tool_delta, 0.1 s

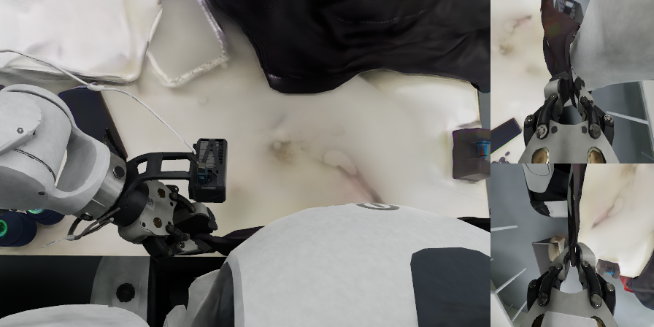R 566 547 31, -33 92 -19, -4 19 98, 10. L 90 553 -1, 78 52 -35, -10 -44 -89, 10. Camera 858, 26 95 18, 96 -26 0

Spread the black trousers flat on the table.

R497510504500500500490 L498489501502500501490
